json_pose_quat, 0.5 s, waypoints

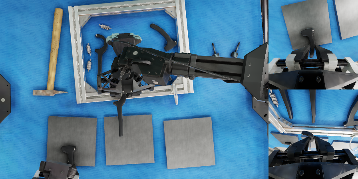R 10 21 61, -35 10 -93, 5 -99 -12, 15. L -213 191 27, 39 -9 -92, -23 -97 0, 16. Camera 1 -3 836, 2 -1 -100, -2 -100 1
{"right": {"position": [0.010, 0.021, 0.061], "rotation": [0.055, -0.982, -0.036, 0.175], "gripper": 0.015}, "left": {"position": [-0.213, 0.191, 0.027], "rotation": [0.024, 0.972, -0.115, 0.203], "gripper": 0.016}}

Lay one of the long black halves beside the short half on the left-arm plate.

{"right": {"position": [-0.067, 0.064, 0.066], "rotation": [0.059, -0.982, -0.048, 0.176], "gripper": 0.000}, "left": {"position": [-0.211, 0.190, 0.027], "rotation": [0.023, 0.972, -0.114, 0.205], "gripper": 0.000}}
